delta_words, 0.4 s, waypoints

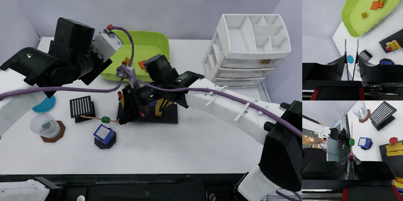R -75 522 227, -87 43 -22, 14 65 75, 13. L -193 440 370, 0 65 76, 66 57 -49, 46. Camera 704, 2 87 49, 100 -3 0

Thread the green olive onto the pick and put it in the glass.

R left 1 away 1 tipaway 0 close 13 L right 19 down 10 away 60 tipaway 4 ccw 3 tipright 13 close 1
